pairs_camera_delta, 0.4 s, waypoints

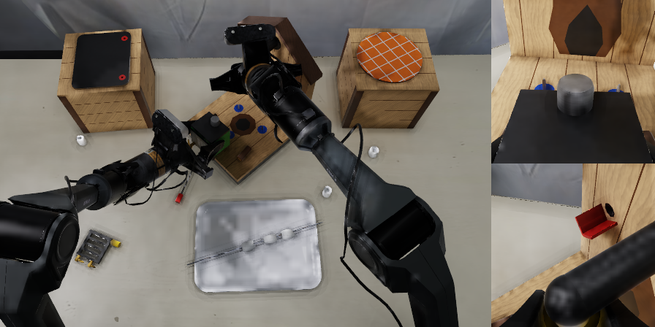R 7 -177 791, -15 -33 93, 98 -19 9, 28. L -81 -60 861, 67 -42 61, 70 62 -35, 64. Camera 852, -1 -45 -89

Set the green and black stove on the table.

R: position x=+0 y=+0 z=+0 rotation rx=-0.1 ry=+0.1 rz=+0.1 grip=-8 | L: position x=-120 y=-2 z=-21 rotation rx=+2.5 ry=-1.8 rz=-11.8 grip=-10
